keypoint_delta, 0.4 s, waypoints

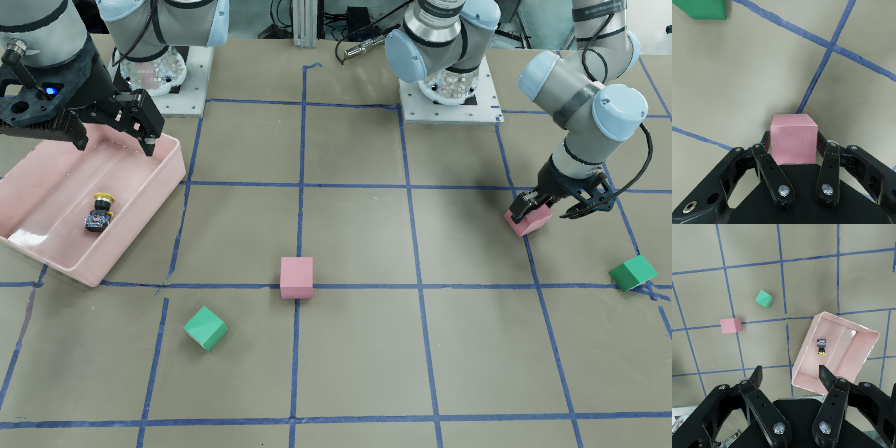R -266 474 378, 1 100 4, -100 0 6, 87. L 456 761 475, 0 100 0, -91 0 -43, 71. Camera 797, 5 87 50, 100 -6 0

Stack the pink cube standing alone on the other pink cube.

R500500500504500500495500500 L500501500547500522452500478
